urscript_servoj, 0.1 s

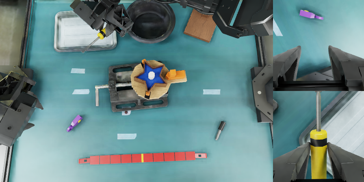R joints -25 50 -46 20 73 -78, 198 117 92, -18 34 -92, 66 74 14, 21. L joints -23 -37 45 0 66 0, -87 266 182, -11 -23 -97, -92 39 1, 40. Camera -139 0 674, 23 2 -97, 0 -100 -2
servoj([-0.4298, 0.8690, -0.8007, 0.3427, 1.2718, -1.3694]) # right
rq_move(184) # right
servoj([-0.3961, -0.6438, 0.7881, -0.0073, 1.1597, -0.0055]) # left
rq_move(122) # left

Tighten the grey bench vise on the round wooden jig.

servoj([-0.4320, 0.8522, -0.7378, 0.4051, 1.0739, -1.0970]) # right
rq_move(255) # right
